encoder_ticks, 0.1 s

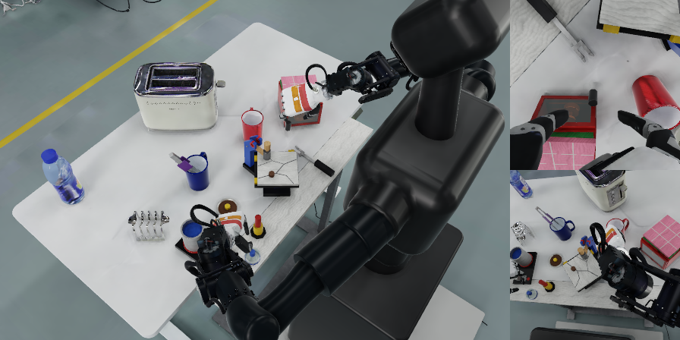R joints 44 -31 35 116 -126 51 -27, 386 -132 172, 19 -17 -97, 67 74 0, 47, tips -16 98 204, -18 167 212, -23 117 143, -43 121 142, -62 127 142. L joints -30 68 -23 -99 104 -4 -25, 266 242 108, -38 -26 -89, 69 -72 -9, 29, tips 1 121 183, 6 176 185, 14 135 130, 34 139 128, 53 146 128. Camera -84 644 1135, 37 -46 -81, -78 -63 0
2545,1692,2451,3372,614,2633,1745,47,-16,98,204,-18,167,212,-23,117,143,-43,121,142,-62,127,142,1705,2816,1787,925,3228,2007,1763,29,1,121,183,6,176,185,14,135,130,34,139,128,53,146,128

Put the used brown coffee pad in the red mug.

2607,1723,2402,3368,629,2628,1759,34,-16,103,204,-18,162,210,-23,117,143,-43,121,142,-62,127,142,1691,2839,1771,912,3152,1950,1783,36,1,122,183,6,175,185,14,135,130,34,139,128,53,146,127
